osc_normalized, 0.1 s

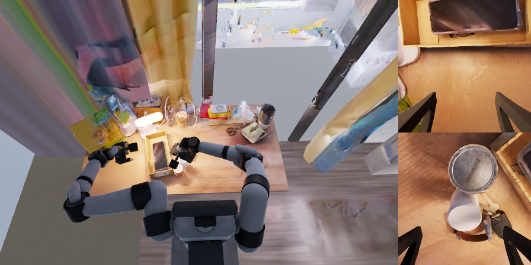R 409 100 110, 0 0 -100, 49 87 0, 86. L 419 384 163, 28 -37 -88, -96 -17 -23, 62. Camera -153 10 1344, 51 0 -86, -3 -100 -2

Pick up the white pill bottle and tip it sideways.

[-0.001, 0.003, -0.027, 0.000, 0.000, 0.000, -0.53, 0.000, 0.000, 0.000, 0.000, 0.000, 0.000, -0.41]
